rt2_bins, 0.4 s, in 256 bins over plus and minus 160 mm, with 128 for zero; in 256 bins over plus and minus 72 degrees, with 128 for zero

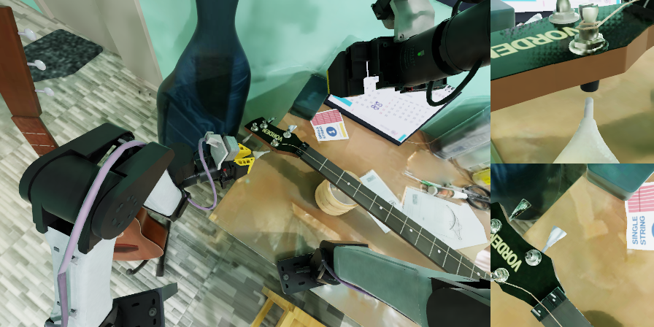R 277 -277 309, 50 0 -87, -1 -100 0, 94. L 288 -116 56, 16 -98 -5, -98 -17 13, 20. Camera 60 -3 564, 38 -18 -91, -21 -97 10

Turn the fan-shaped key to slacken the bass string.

0 128 128 128 128 128 128 0 128 128 128 145 50 117 201
